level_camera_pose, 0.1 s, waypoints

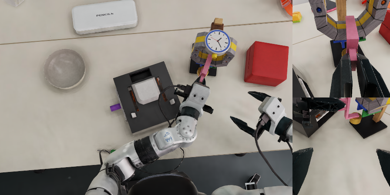R 261 826 179, -70 45 55, 62 1 78, 82. L 153 840 255, 34 29 89, 93 2 -36, 8. Camera 938, 0 97 24, 100 0 0
R565707295430545555562501578082 L538710314534529589593502464008

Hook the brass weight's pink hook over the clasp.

R565707295429545554561502579083 L540710320534529590593502464000
